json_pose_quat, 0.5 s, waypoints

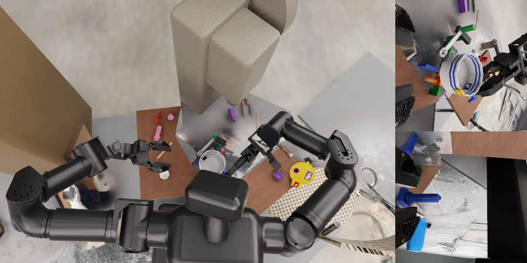R 229 -73 126, -63 61 -48, -38 30 87, 29. L 279 181 182, 8 -82 -57, -100 -9 0, 54. Camera 20 58 1302, 32 1 -95, 6 -100 1
{"right": {"position": [0.229, -0.073, 0.126], "rotation": [0.189, 0.355, -0.784, -0.472], "gripper": 0.029}, "left": {"position": [0.279, 0.181, 0.182], "rotation": [0.312, 0.655, -0.597, 0.343], "gripper": 0.054}}

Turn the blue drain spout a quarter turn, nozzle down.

{"right": {"position": [0.221, -0.065, 0.121], "rotation": [0.188, 0.355, -0.785, -0.472], "gripper": 0.030}, "left": {"rotation": [0.311, 0.655, -0.597, 0.343], "gripper": 0.055}}
